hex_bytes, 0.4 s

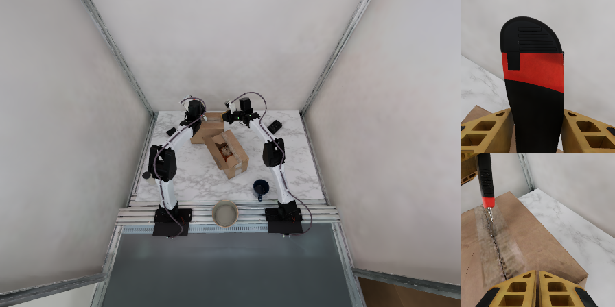R -46 807 730, -86 38 33, 44 25 86, 1. L -204 732 742, -17 31 94, 83 -47 30, 37. Camera 984, 1 87 49, 100 -1 0

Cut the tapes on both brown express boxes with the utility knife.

800800800800800800FFA8F27AD7A48117FD7FFFFF
